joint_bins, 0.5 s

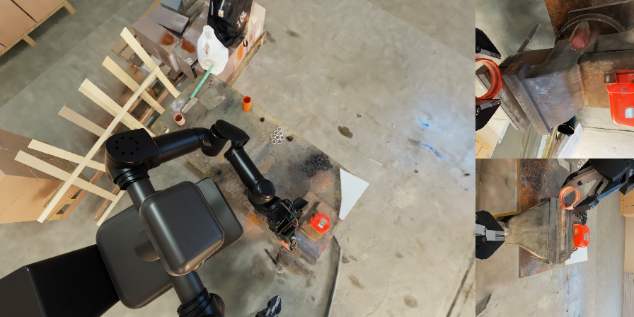R joints 94 -22 -44 -131 -39 -10 28, 139 -419 205, 80 26 -54, 31 -95 0, 0. L joints -54 4 -85 -91 157 -1 51, 290 -271 197, -11 -67 -73, 24 -73 64, 47. Camera 205 -24 1034, 12 19 -98, 85 -52 0

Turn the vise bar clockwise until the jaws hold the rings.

109 131 143 149 132 105 137 0 128 124 127 136 128 131 125 11
